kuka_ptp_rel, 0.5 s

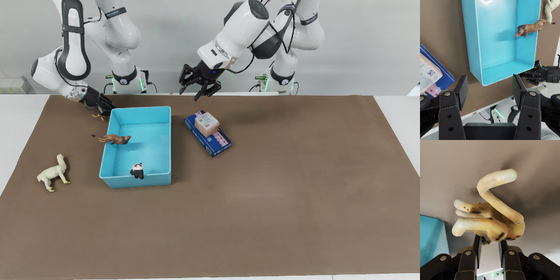R joints -22 -16 -2 -164 36 121 21, 271 -399 26, -10 59 -80, -94 -31 -12, 24. L joints -21 -5 -24 -118 -36 134 -22, 418 -64 274, 3 -55 -83, 0 -83 55, 56. Camera 1044 -27 873, -59 4 -81, 3 100 3

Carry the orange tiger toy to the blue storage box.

R: PTP_REL {A1 -0.03, A2 -6.51, A3 -0.63, A4 5.32, A5 -4.51, A6 -10.45, A7 -1.37}
R: GRIP(0.2)
L: GRIP(55.6)
